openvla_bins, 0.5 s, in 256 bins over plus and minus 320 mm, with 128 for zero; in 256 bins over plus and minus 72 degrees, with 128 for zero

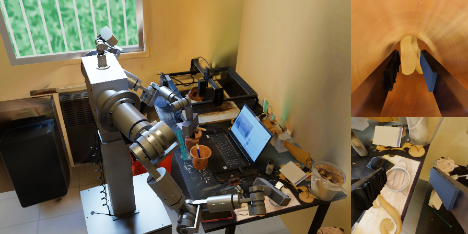R 539 388 1579, 63 24 74, 60 45 -66, 60. L 115 156 2077, 13 85 51, -42 51 -75, 28. Camera 1356, 0 -83 -56

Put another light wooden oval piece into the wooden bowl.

128 128 128 128 128 128 159 128 129 129 128 128 128 75
